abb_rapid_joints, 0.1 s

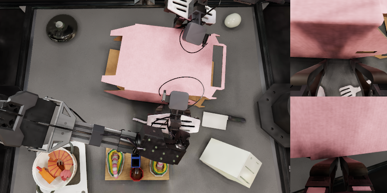R joints -40 10 14 13 49 -133, 266 -97 105, 4 35 -94, 7 93 35, 0. L joints -13 52 -31 42 79 -107, 24 -84 15, 63 -6 -77, -10 -99 0, 47. Camera -107 -8 698, 24 1 -97, -1 -100 -1
T_ROB_R: MoveAbsJ [-40.0,10.0,13.7,12.9,49.1,-132.6], vmax, fine, tool0;
T_ROB_R: g_MoveTo 0.0;
T_ROB_L: MoveAbsJ [-12.5,52.0,-30.5,41.6,79.1,-107.5], vmax, fine, tool0;
T_ROB_L: g_MoveTo 47.0;

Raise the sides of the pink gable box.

T_ROB_R: MoveAbsJ [-39.9,10.0,13.9,12.9,49.3,-132.7], vmax, fine, tool0;
T_ROB_L: MoveAbsJ [-11.9,51.6,-31.0,41.7,79.5,-106.9], vmax, fine, tool0;
T_ROB_L: g_MoveTo 48.0;
